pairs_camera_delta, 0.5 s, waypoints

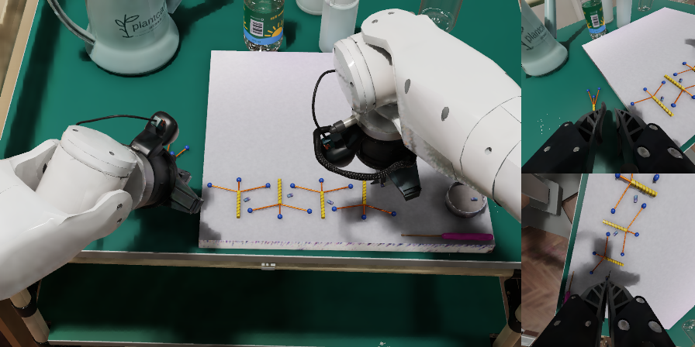R 159 10 974, 14 46 88, -32 -82 48, 3. L -116 0 989, 26 -4 97, 84 51 -20, 16. Camera 870, 1 -56 -83

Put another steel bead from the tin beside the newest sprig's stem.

R: position x=-10 y=+11 z=+15 rotation rx=+0.2 ry=+2.6 rz=+4.2 grip=-3 | L: position x=-26 y=+2 z=+10 rotation rx=-0.4 ry=+1.0 rz=-7.4 grip=+1
